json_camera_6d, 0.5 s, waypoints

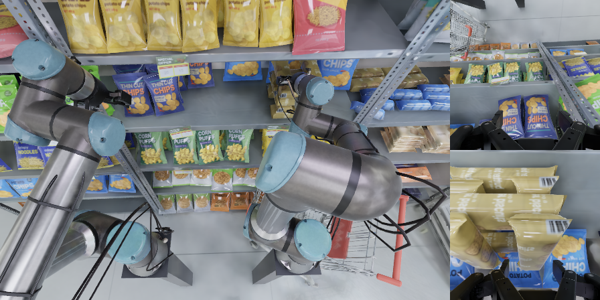R 264 -292 990, -5 -40 91, -100 4 -4, 70. L -346 -140 757, 1 9 100, -100 -1 1, 88. Camera 877, 1 -53 -85
{"right": {"position": [0.264, -0.292, 0.990], "rotation": [0.024, 0.914, 0.404, -0.998, 0.042, -0.035], "gripper": 0.070}, "left": {"position": [-0.346, -0.140, 0.757], "rotation": [-0.007, 0.996, -0.089, -1.000, -0.006, 0.006], "gripper": 0.088}}

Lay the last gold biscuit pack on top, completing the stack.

{"right": {"position": [0.318, -0.199, 0.898], "rotation": [0.020, 0.983, 0.181, -0.999, 0.027, -0.032], "gripper": 0.088}, "left": {"position": [-0.346, -0.140, 0.757], "rotation": [-0.007, 0.996, -0.089, -1.000, -0.006, 0.006], "gripper": 0.088}}
